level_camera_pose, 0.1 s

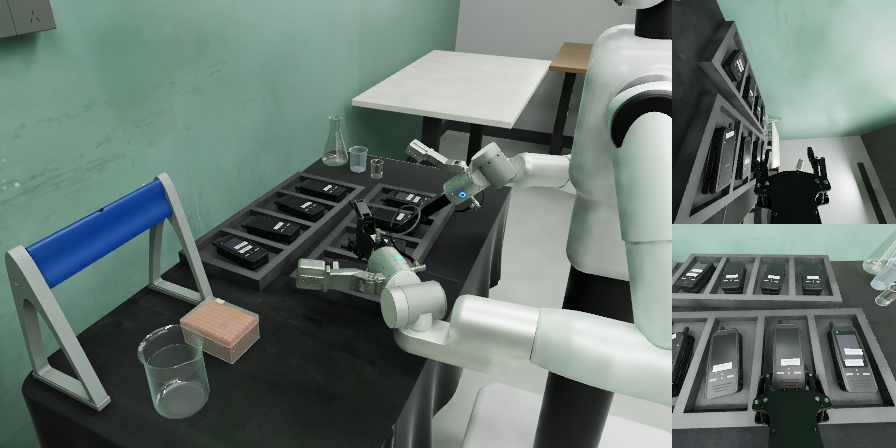R 169 612 1078, -64 70 31, 44 0 90, 53. L 34 476 835, -31 0 95, 1 -100 0, 70. Camera 650, 0 50 87, 100 0 0
R542653519436570531544500590053 L508619459469500595501400500070

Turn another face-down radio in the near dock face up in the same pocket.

R543654519437571531544500590065 L509619458469500595501400500071
